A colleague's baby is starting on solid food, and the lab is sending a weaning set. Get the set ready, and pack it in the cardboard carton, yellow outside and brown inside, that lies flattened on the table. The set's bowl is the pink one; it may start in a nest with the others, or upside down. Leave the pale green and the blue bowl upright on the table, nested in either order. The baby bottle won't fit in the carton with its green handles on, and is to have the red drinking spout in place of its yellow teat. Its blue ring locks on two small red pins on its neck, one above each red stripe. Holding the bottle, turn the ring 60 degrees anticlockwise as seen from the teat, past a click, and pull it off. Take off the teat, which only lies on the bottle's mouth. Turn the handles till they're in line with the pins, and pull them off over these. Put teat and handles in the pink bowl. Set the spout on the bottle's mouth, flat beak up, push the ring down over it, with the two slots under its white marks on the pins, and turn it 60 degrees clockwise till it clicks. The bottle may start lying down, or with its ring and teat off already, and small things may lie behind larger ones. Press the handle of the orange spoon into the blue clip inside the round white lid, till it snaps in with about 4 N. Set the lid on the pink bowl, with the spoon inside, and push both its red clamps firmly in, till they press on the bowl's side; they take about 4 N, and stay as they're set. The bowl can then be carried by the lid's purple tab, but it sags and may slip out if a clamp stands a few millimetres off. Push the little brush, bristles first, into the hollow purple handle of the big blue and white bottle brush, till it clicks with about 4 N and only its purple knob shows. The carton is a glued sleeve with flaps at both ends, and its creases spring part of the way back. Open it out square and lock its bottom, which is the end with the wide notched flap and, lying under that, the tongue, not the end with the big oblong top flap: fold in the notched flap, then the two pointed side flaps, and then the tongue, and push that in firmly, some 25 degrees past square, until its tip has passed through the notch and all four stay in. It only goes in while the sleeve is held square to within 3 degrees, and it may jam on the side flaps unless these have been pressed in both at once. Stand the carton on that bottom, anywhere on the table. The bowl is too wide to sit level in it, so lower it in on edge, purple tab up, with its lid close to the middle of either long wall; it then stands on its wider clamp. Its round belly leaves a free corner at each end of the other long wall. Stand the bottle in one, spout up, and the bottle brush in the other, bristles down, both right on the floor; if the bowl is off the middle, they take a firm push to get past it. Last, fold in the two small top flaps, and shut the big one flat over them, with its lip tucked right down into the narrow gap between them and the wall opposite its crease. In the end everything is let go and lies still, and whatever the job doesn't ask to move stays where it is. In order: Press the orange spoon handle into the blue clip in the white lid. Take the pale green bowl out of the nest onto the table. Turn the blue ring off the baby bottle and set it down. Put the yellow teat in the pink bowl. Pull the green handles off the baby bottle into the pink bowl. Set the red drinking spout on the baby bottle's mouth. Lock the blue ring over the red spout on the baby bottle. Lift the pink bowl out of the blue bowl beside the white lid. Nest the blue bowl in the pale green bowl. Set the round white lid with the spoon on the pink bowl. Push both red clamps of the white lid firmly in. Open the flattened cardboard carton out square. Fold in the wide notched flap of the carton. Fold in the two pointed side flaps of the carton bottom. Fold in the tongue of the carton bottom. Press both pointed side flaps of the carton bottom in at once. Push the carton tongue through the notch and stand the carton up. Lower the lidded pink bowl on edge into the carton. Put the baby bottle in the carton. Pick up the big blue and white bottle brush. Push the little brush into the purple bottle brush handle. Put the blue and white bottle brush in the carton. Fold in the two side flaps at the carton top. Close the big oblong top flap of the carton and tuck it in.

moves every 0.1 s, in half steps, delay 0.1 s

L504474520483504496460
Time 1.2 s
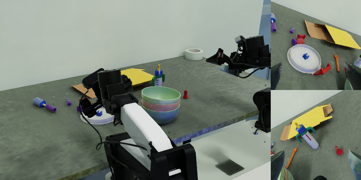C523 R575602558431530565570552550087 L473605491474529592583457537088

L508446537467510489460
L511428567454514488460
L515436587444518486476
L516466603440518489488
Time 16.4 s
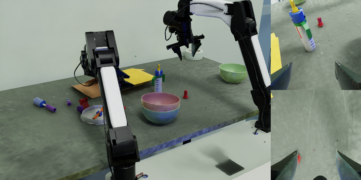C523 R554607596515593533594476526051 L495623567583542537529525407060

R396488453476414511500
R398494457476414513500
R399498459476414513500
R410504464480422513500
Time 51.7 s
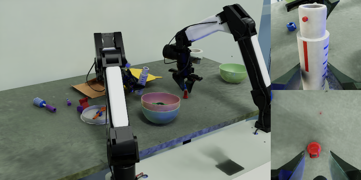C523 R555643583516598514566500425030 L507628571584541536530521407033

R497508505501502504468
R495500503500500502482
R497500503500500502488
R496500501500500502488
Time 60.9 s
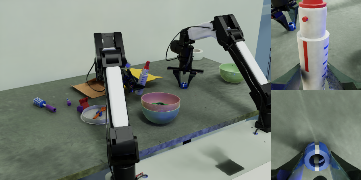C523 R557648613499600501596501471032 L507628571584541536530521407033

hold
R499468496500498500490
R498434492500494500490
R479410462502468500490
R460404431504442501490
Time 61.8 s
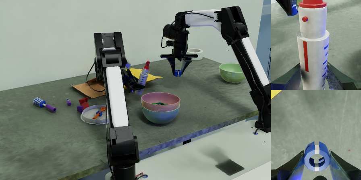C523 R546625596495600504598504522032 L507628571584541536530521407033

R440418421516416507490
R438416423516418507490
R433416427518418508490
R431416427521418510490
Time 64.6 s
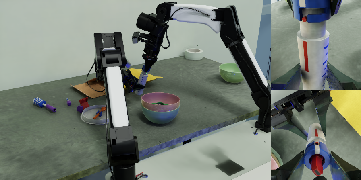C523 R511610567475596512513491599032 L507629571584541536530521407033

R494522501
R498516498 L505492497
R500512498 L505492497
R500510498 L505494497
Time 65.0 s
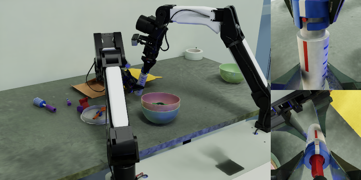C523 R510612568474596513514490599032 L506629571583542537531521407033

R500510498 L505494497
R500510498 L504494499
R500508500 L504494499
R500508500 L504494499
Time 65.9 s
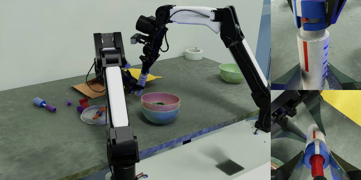C523 R510612567474596512538498593032 L506629571583542536531520407033

R504496499476584511490 L502496500
R502496500476586511490 L502496500
R502494500476586511490 L502496500
R502496500479574509490
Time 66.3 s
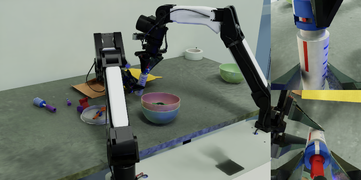C523 R510612566474596512578513561032 L507629571584541536530521407033

R500498502483562508490
R500498502491536504490
R501500504497516503490
R501500504498512502516 L497502503
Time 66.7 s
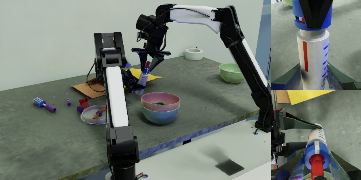C523 R510612566475596512592520535032 L508628571585540536530521407033

R499500504500510502516 L497502503
R501498504500508500513 L495502503
R501492504 L489520505495494507490
R502492502 L486528503493494508490
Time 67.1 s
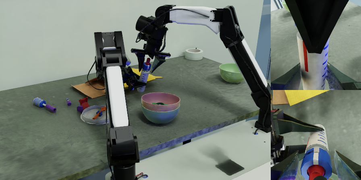C523 R509612566474596511593521530047 L509625571586537535529522407033

R504496501 L488524503493494508490
R502496502 L492518500495496505490
L498512498
L500508498
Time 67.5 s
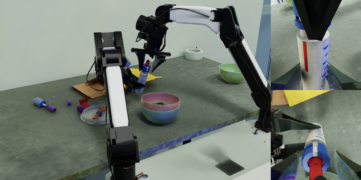C523 R510612566475596512593521530047 L507627571584540537530521407033

L500504500
hold
hold
hold
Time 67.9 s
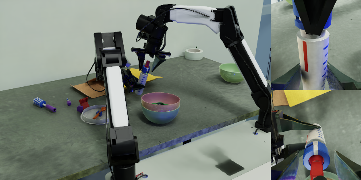C523 R510612566475596512593521530047 L507628571584541536530521407033

hold
R509468496
R518434490
R550422487502486502500
R580428482504474501500
R610448486509458504500 L465490508494486499490
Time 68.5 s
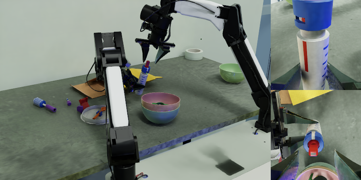C523 R516600565473596512592521534047 L507628571584541536531521407033

R622470488512444508500 L428478518487472499490
R625492489518438515500 L390462528481458498490
R619500490521436522500 L370450535479448496490
R615512491531436530500 L367448529476444495490
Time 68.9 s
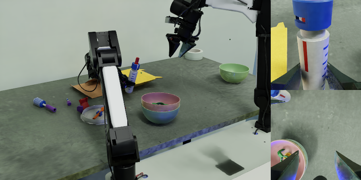C523 R542596563466594510576521562047 L493625574576544547548510413033

R611520494538436535500 L366450523478442493490
R612518498546440533500 L366452515480440492490
R611514500552444532500 L363454510479438490490
R598506491545454519500 L359456502481436490490
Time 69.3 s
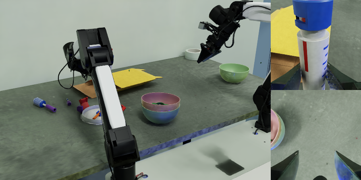C523 R568601562447583515548515586047 L467619577557550565577495437033

R584500482534462507500 L360460496483434489490
R545496482519474502500 L358464488485428489490
R509496484509484504500 L357468482488426490490
R492496492503492505500 L357478474492422492490
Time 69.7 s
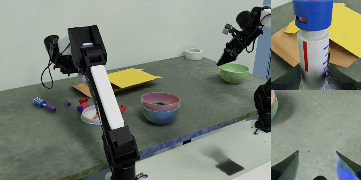C523 R582602561441578520532500595047 L440614574529557577596482477033

R493494495501496506500 L357492466492420493490
R493494495501496506500 L361506457498418498490
R493494495501496506500 L364514450503416505490
R495494497 L373526442508416517490
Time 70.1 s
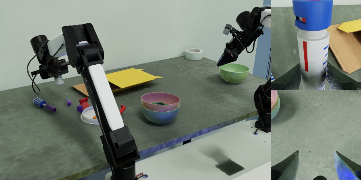C523 R582602561440577520530499595047 L416617565492563577593477528033

R498498498 L379530434512418526490
R498498500 L397532420516422537490
L408528410519424547490
L431512392521428557490
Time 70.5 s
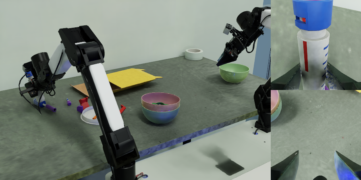C523 R582601560438576520529499596047 L398631549448557563571489569033

L451498380522430563490
L471500396520444553490
L482504416516458544490
L490500455512476528490
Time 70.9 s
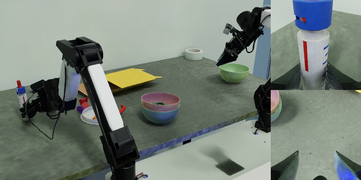C523 R581601560438576519529499596047 L392638529414532540542500591033

L493502479506488517490
L496504491502494508490
L496502493
L498504492496496501516
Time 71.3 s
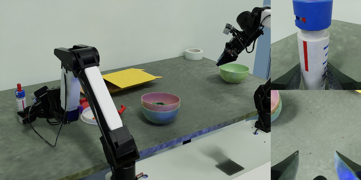C523 R581601560438576519529499596047 L391638526409521536537499593033

L498504492496496501516
L498504492496496501514
L498498492
L499498494
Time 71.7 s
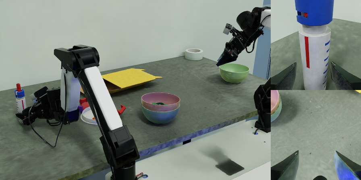C523 R581601560438576519529499596047 L391639525409522535536500593048

hold
hold
hold
hold
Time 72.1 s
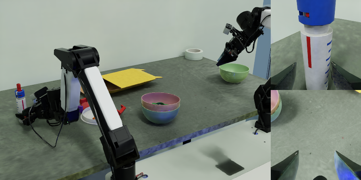C523 R581601560438576520529499596047 L391639525409522534535501594048

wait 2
L533492491500500500508
L566486482500500498508
L597470487492514493479
L608460491483528489475
L618464499470548484486
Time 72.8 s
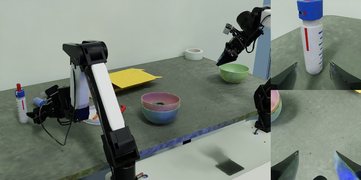C523 R581601560438576520529499596047 L404635521411525537540504592039

L628476505457562481500
L636490503454570479500
L639500498455574481500
L642506495458578485500
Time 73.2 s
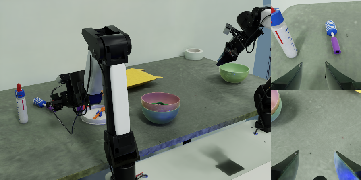C523 R581601560438576520529499596047 L427628521433544559571517568031

L644502495463580488500
L646498493468584493500
L645496491472584494500
L643488491478586495500
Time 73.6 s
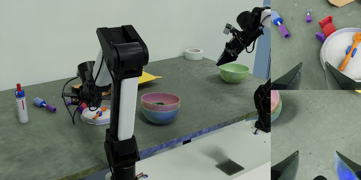C523 R581601560438576520529499596047 L453627520470562572595522521031

L643482491485586495500
L645478487489588494500
L644476485490588494500
L643476481492588493500
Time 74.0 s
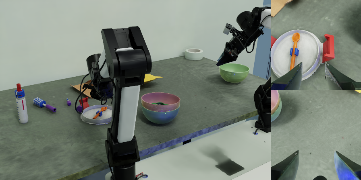C523 R581601560438576520529499596047 L479624519511570570592519466031

L642478477494586493500
L643484471494586491500
L642486467494586489500
L627492464494578489500
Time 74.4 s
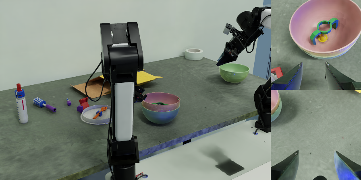C523 R581601560438576520529499596047 L505621517548572550561514422031

L611494463495568489500
L566494475498540490500
L528490488499516494500
L507488496
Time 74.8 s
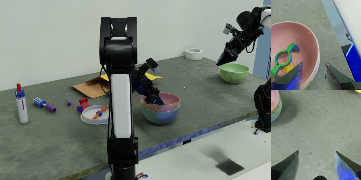C523 R581601560438576520529499596047 L521621513564571528531509406031

L507490496
L505492495
L505492497
L505492497
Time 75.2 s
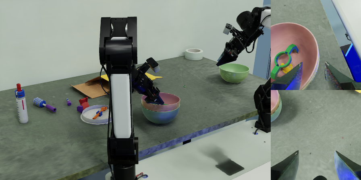C523 R581601560438576520529499596047 L521621512564571528531509405031

L504494499
L503498497
L502498500
hold
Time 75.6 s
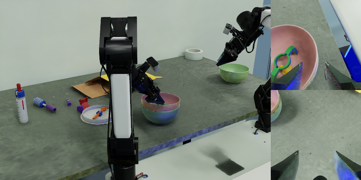C523 R581601560438576520529499596047 L522620512565570527530509405031

hold
L519518502499500496500
L538534504498500492500
L543544511499500494500
L536540517
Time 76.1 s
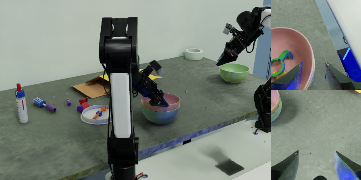C523 R581601560438576520529499596047 L527624512568569526529507405031

L519524514502496500469
L504512509502496502469
L497506505500496502484
L497506503
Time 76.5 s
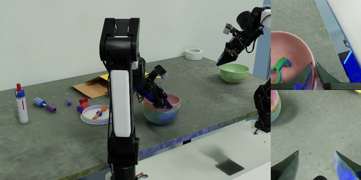C523 R581601560438576520529499596047 L531627514569568527530507405004

L497506503
L496506501
L496504501
L496504501
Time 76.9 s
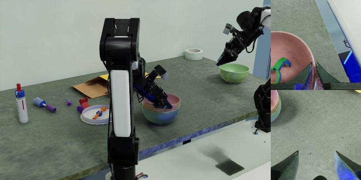C523 R581601560438576520529499596047 L531627514569567527530507405004

L496504501
L496504501
L496504501
L496504501
L496504501
L498504500
hold
hold
L498504500
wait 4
L498482498
L498464498
L500466498
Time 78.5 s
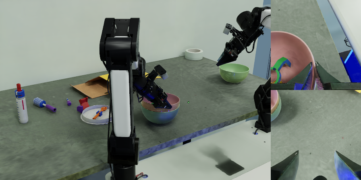C523 R581601560438576520529499596047 L529627514567570527532507405004

L510470500505504493497
L515470505508506488497
L515470505508506488497
L517470504508508488497
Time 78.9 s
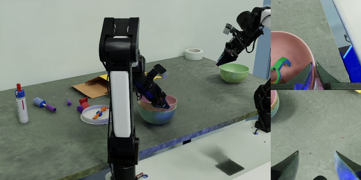C523 R581601560438576520529499596047 L528627513564572527533506406004

L517470504508508488497
L517474502508506488497
L513482501505504493497
L507490503
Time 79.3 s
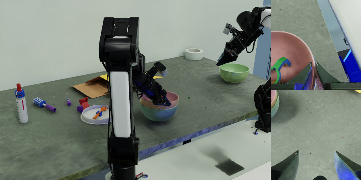C523 R581601560438576520529499596047 L529624514567569527532507405004

L504496501
hold
hold
hold
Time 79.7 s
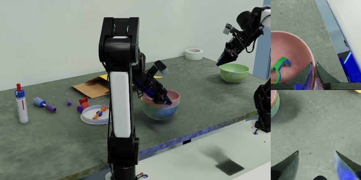C523 R581601560438576520529499596047 L530623514568568527531507405004

hold
R476520495500496502460 L499502525502492500497
R451538492502490502460 L501506551502482500497
R429556485505490503466 L499506578506472501497
R416562480508490507485 L498508593509466502497
